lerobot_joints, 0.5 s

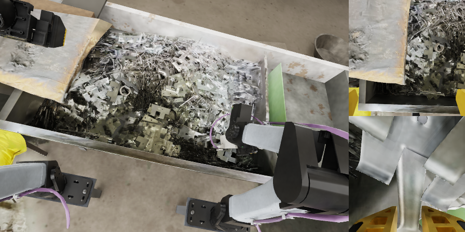R joints 0 100 34 -9 43 -105, 270 -365 93, 18 -68 -71, 98 18 8, 20. L joints 13 77 98 -82 6 11, 278 299 415, 50 2 -87, 2 -100 -1, 93. Camera 0 5 752, 43 -8 -90, 17 -97 17
{"right_j1.pos": -0.4, "right_j2.pos": 100.2, "right_j3.pos": 34.3, "right_j4.pos": -9.5, "right_j5.pos": 43.0, "right_j6.pos": -104.5, "right_grip.pos": 21, "left_j1.pos": 13.3, "left_j2.pos": 76.8, "left_j3.pos": 98.3, "left_j4.pos": -82.2, "left_j5.pos": 5.8, "left_j6.pos": 10.9, "left_grip.pos": 100}

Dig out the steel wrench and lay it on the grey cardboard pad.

{"right_j1.pos": -1.5, "right_j2.pos": 91.2, "right_j3.pos": 40.4, "right_j4.pos": -14.6, "right_j5.pos": 57.3, "right_j6.pos": -111.8, "right_grip.pos": 0, "left_j1.pos": 13.3, "left_j2.pos": 76.8, "left_j3.pos": 98.3, "left_j4.pos": -82.2, "left_j5.pos": 5.8, "left_j6.pos": 10.9, "left_grip.pos": 100}
